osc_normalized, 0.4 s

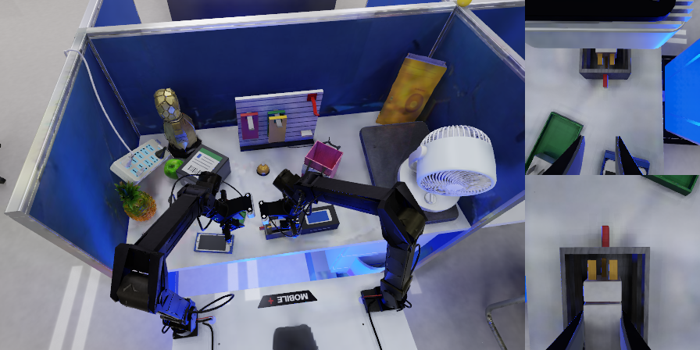R 266 -14 56, -1 31 -95, 100 5 1, 26. L 260 118 106, 2 -56 -83, -100 -4 0, 25. Camera -131 96 939, 56 -7 -83, -12 -99 0

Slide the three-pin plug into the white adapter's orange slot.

[0.000, -0.001, -0.116, -0.003, 0.002, 0.000, 1.00, 0.000, 0.000, 0.000, 0.000, 0.000, 0.000, 0.45]
